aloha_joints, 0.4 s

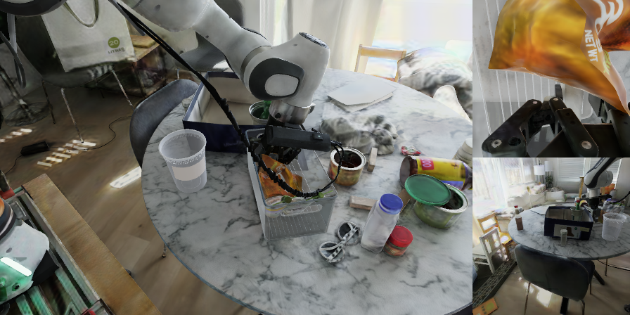R joints -22 42 -3 -94 5 120 -76, 554 -247 28, -25 13 -96, -71 64 28, 39. Camera 133 -579 569, 51 53 -68, 69 -73 -6
[-0.387, 0.733, -0.047, -1.635, 0.080, 2.100, -1.333, 0.44]

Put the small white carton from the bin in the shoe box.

[-0.381, 0.756, -0.047, -1.630, 0.077, 2.125, -1.327, 0.44]
